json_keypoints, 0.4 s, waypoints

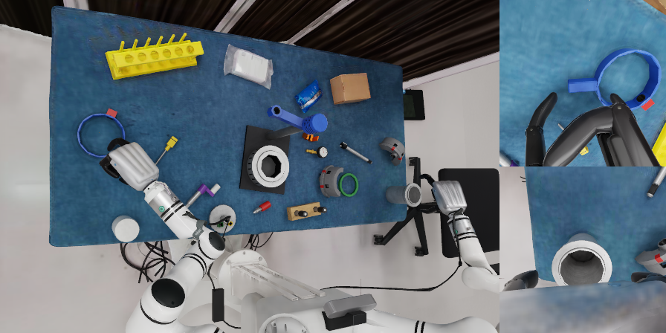R 318 -507 142, -1 2 -100, 100 2 -1, 98, tips -17 73 140, -26 158 146, -26 72 85, -38 80 64, -56 81 57. L 405 446 57, 13 6 -99, 91 39 14, 69, tips 29 84 125, 48 146 139, 41 79 83, 54 82 67, 68 86 54. Camera 345 507 967, 6 -42 -91, -1 -91 42
{"right": {"points": [318.5, -509.1, 262.2, 258.6, -507.9, 142.7, 376.6, -505.9, 141.8], "thumb": [-16.5, 72.6, 139.6], "index": [-26.0, 157.7, 146.2], "middle": [-25.8, 71.6, 85.4], "ring": [-37.6, 79.9, 64.4], "little": [-55.7, 81.0, 57.0]}, "left": {"points": [389.6, 438.4, 175.4, 445.6, 463.2, 62.9, 364.4, 428.1, 50.3], "thumb": [29.1, 84.2, 124.9], "index": [47.9, 146.0, 138.6], "middle": [40.6, 79.3, 83.0], "ring": [53.7, 82.0, 66.9], "little": [68.0, 85.6, 54.2]}}

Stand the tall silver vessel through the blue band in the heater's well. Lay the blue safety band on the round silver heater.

{"right": {"points": [316.0, -512.8, 221.5, 256.3, -513.3, 101.9, 374.2, -510.8, 101.2]}, "left": {"points": [394.9, 439.3, 135.5, 451.1, 463.5, 23.2, 371.1, 428.0, 10.3]}}
